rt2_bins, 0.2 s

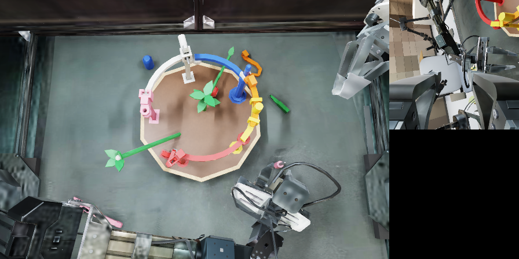R 146 -198 319, -68 59 -43, 38 -22 -90, 34. L 53 -170 65, 74 -43 -52, 50 87 0, 30. Camera 2 5 718, 22 1 -98, -1 -100 -1

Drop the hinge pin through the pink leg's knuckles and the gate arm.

0 128 128 128 128 128 128 115 131 127 125 128 128 128 132
